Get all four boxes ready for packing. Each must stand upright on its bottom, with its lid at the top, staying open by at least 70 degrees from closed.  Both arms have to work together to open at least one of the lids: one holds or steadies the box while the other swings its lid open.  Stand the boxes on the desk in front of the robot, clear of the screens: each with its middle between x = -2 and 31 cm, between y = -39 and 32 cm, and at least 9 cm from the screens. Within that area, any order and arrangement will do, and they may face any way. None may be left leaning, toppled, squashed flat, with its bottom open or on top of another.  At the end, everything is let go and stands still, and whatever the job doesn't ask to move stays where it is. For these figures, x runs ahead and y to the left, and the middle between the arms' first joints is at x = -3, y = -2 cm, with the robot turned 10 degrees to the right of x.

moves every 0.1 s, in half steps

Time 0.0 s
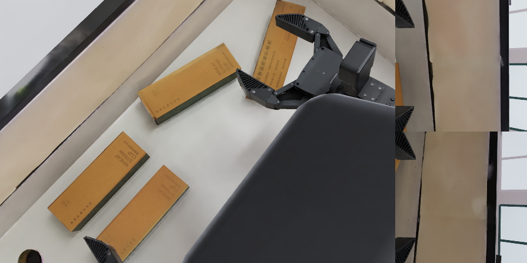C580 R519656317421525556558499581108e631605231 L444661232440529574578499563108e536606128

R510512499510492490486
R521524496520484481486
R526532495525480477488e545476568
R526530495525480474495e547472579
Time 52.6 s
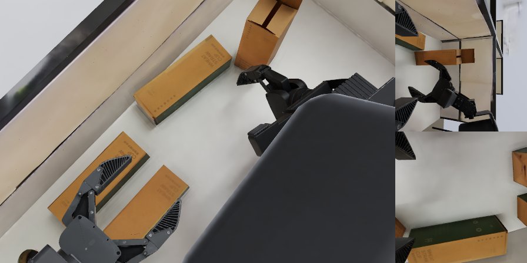C580 R522699299456588519452460578108e628626254 L488646260563526574576500435091e495642142

R420498520499494493500
R419498519499494493500
R422500522500494492500
R427500522499494493500
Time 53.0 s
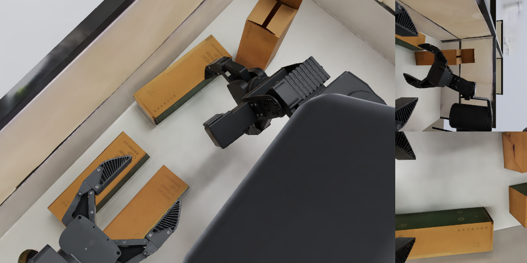C580 R510699302462591516446464576108e613641260 L488646260563526574576500435091e495642142

R450498517e446538545
R460500516500498494500e453528547
R466506510499496490500
R461502512500496494500
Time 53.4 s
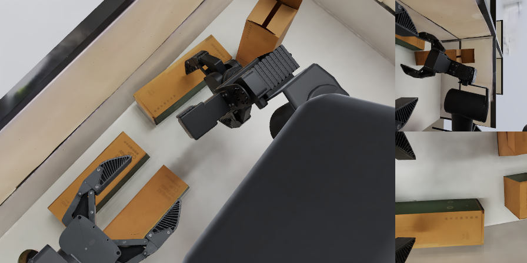C580 R501700304467593513442469575108e602648268 L488646260563526574576500435091e495642142

R470502509500496494500
R476502506e471510533
R479502507500498497500e478508535
R484504507
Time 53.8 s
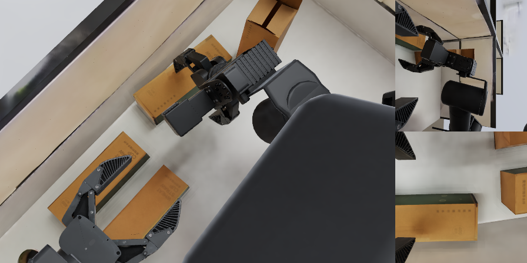C580 R497701305469594513440470574108e597650273 L488646260563526574576500435091e495642142

R484502507499498496500
R486504502
R483500505500498497500
R490500501e488500522
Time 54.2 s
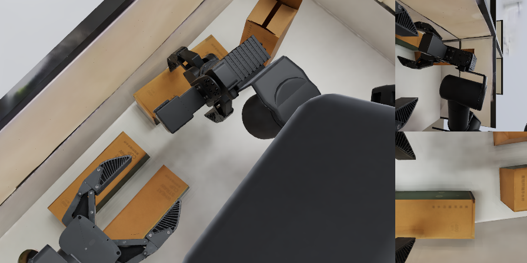C580 R494701306472595511438473574108e593651275 L488646260563526574576500435091e495642142

R494500503e497498520
hold
hold
hold
R499512499496498507500
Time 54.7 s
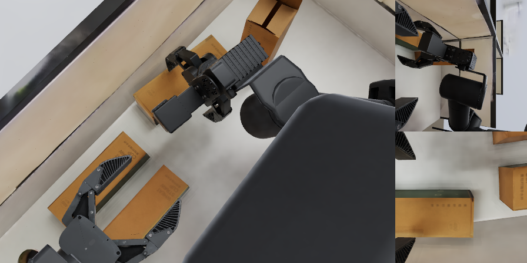C580 R493702306470595510438473573108e593651278 L488646260563526574576500435091e495642142

R497522497490494512500
R506522500490496510500
R507510504496498507500
R506510503
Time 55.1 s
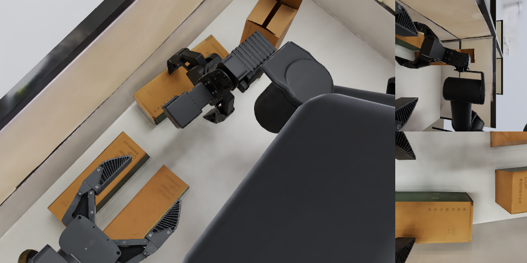C580 R493705306464593504438472573108e597649278 L488646260563526574576500435091e495642142

R503512503
R501514501
R501514501
R500514500
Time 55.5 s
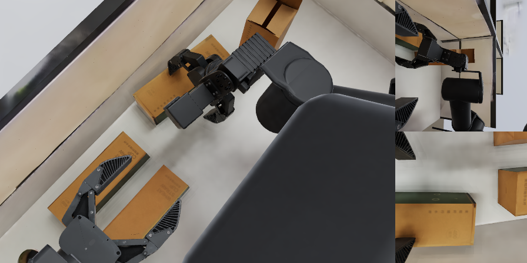C580 R493707306463593505438471573108e598649278 L488646260563526574576500435091e495642142

R501510499
R504510496
R504508496
R506508494
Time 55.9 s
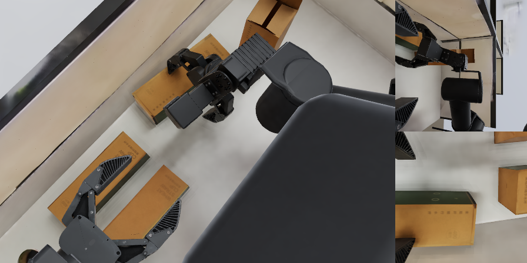C580 R492707307463593505438471573108e598649278 L488646260563526574576500435091e495642142

R506508494
R506508494
R504508496
R504508496
R504508496
R504508496
R506508494
R506508494
R504508496
R504508496
R507508493
R510506490
R517506483
R523506481
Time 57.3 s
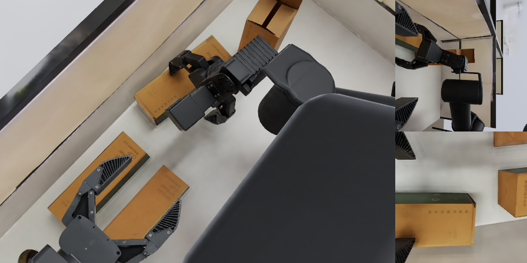C580 R494707305463593505438471573108e599649277 L488646260563526574576500435091e495642142

R525508479
R525508479
R523508478
R522506479
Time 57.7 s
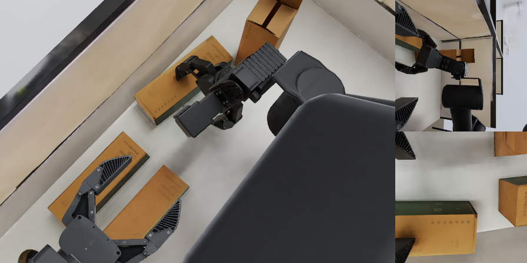C580 R497707303462593506438470573108e603647275 L488646260563526574576500435091e495642142

R519506482
R517508483
R517508483
R519506482
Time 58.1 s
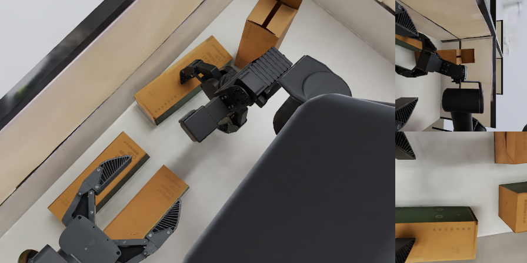C580 R499707301462593506438470573108e605646274 L488646260563526574576500435091e495642142

R515506483
R510508488
R507508490
R507508490
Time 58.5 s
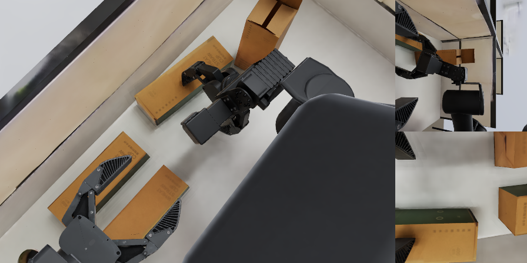C580 R500707300462592506438470573108e606646273 L488646260563526574576500435091e495642142

R507508490
R507508490
R507508490
R507508490
R507508490
R507508490
R507508490
R507508490
R507508490
R507508490
R507492490
R507476490
R494474506503500494500
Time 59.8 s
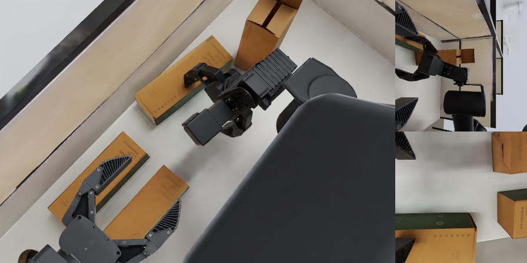C580 R501705299465594505437473573108e605646273 L488646260563526574576500435091e495642142

R481478521506502494500
R474482519506502497500
R483488511
R486492508504502499500
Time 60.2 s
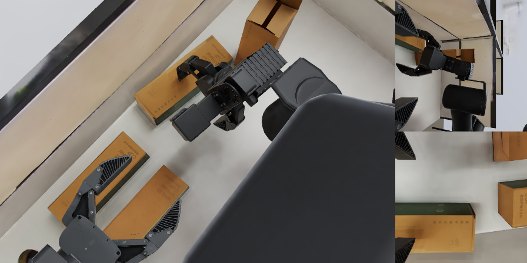C580 R499703302468595508437473573108e600649275 L488646260563526574576500435091e495642142

R488492511
R484490509503500497500
R487490512
R484490512504502499500
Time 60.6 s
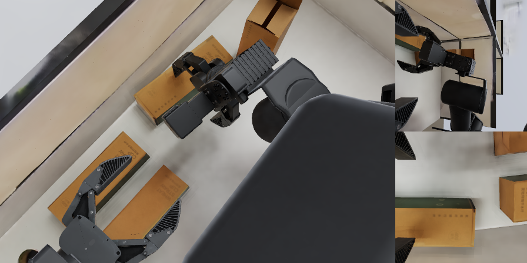C580 R497702304471595510437473573108e596650276 L488646260563526574576500435091e495642142

R488490511
R489494503e488502517
R494496503e494500517
R497496503
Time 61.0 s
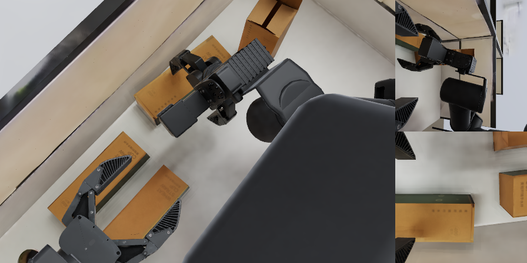C580 R496701305471595511437473573108e595650278 L488646260563526574576500435091e495642142

R497496503
R497496503
R497496503
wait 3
R497512503
R494522506
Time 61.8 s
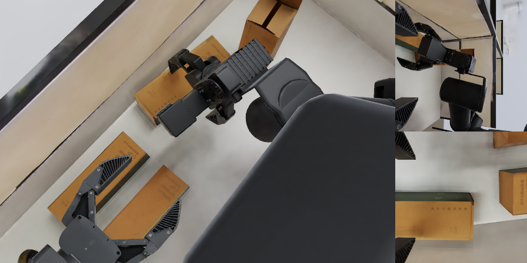C580 R495702305471595512438472573108e594650279 L488646260563526574576500435091e495642142

R497526506
R494518506
R497516503
R497514500
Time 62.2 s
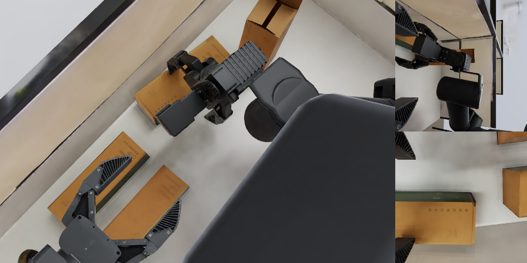C580 R494706306471595512437472573108e594650279 L488646260563526574576500435091e495642142

R500514500
R500514497e497500508
R501516499e497500508
R500512500
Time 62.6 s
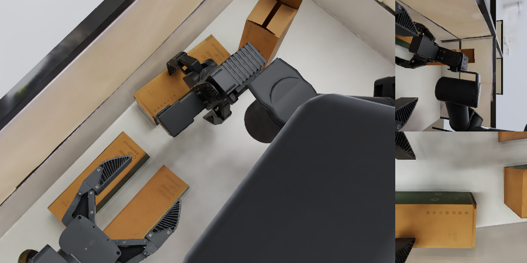C580 R493708307470595512438471573108e594650279 L488646260563526574576500435091e495642142

R503510497
R504508496
R506508494
R506508494
R506508494
R504508496
R504508496
R504508496
R504508496
R506508494
R506508494
R506508494
R506508494
R507508493
R510506490
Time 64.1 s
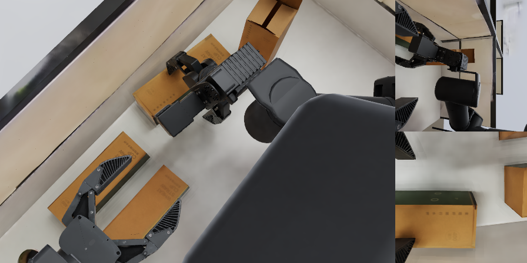C580 R493708307470595513438471573108e594650279 L488646260563526574576500435091e495642142

R515506486
R519506482
R522506482
R520506481
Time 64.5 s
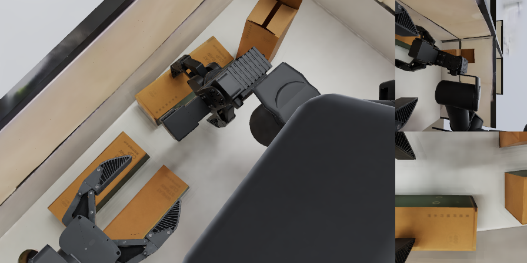C580 R496708305470595513438471573108e596650278 L488646260563526574576500435091e495642142

R520506481
R517506481
R515508483
R516506482
